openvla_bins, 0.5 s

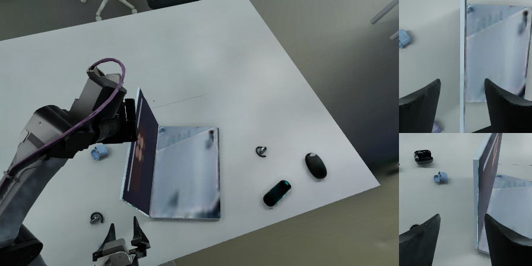R -194 233 648, -29 -85 43, 96 -27 10, 55. L -196 -5 668, 8 -19 98, 100 -4 -9, 56. Camera 895, 1 -47 -88

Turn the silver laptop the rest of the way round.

128 132 135 129 132 128 163 128 128 128 128 128 128 163
